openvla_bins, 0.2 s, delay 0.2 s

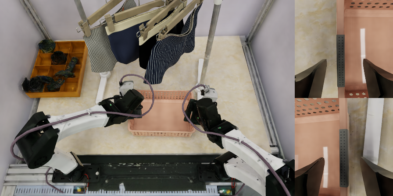R 203 66 964, -12 -37 92, 97 14 18, 60. L -73 57 973, 11 -21 97, 99 -3 -12, 61. Camera 955, -4 -48 -87

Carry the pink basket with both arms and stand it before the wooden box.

128 128 128 128 128 128 177 128 128 128 128 128 128 178
